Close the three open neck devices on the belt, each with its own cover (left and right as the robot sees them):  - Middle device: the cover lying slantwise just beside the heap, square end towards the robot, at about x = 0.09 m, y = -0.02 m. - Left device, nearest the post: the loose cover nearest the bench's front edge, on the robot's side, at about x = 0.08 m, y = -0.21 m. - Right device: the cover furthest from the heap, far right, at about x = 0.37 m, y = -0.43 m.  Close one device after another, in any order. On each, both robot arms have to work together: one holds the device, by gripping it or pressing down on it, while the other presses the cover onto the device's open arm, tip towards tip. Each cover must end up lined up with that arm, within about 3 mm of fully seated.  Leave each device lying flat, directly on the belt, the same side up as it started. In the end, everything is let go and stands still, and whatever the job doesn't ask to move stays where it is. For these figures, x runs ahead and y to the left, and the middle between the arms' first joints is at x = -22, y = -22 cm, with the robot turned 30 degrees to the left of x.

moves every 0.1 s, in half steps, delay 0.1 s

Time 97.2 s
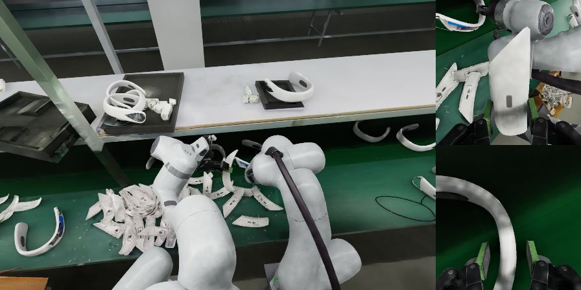C550 R568766442514583555595504469052e550633341 L503688372571569516569439460047e485617248

R502498499500500500460
R502498499500500500460
R502498499500500500460
R502498499500500500465
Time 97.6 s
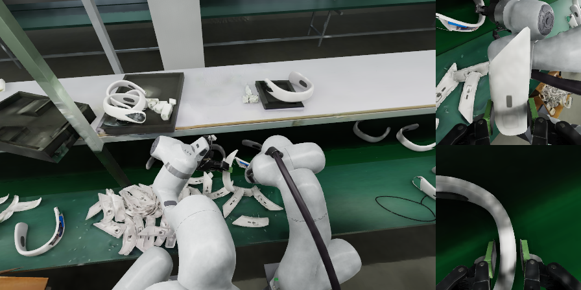C550 R568766442514583555595504469021e550633341 L503688372571569516568439460047e484616248

R502500499500500500479
R502500499500500500480
R502500499500500500480
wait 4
R502492499
R502486499
R502468499
R502450499
R499424498
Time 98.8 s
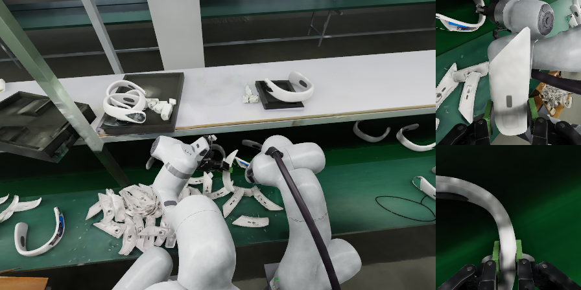C550 R569766442515582555595504469020e550632340 L504688372571569516568439460047e484616248

R494402492 L498500501
R484396470494502506490 L497498499497494504490
R475398445488504511490 L496496500497492506490
R469410421484506517490 L493492499495488512490
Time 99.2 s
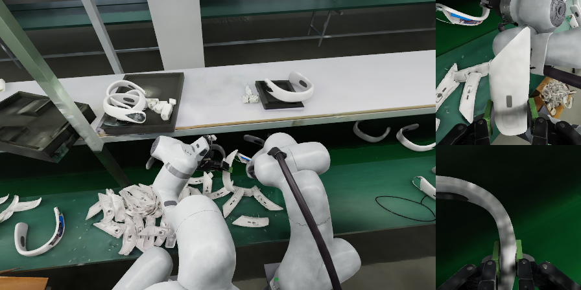C550 R569755443514583554594505467020e551626335 L503688373570569517569440460047e484617247

R466420407484508520490 L490490498494484514490
R464428402483510523490 L487488498492482518490
R460434399482512526490 L484488495492480523490
R454438397481514528490 L481490494492480527490
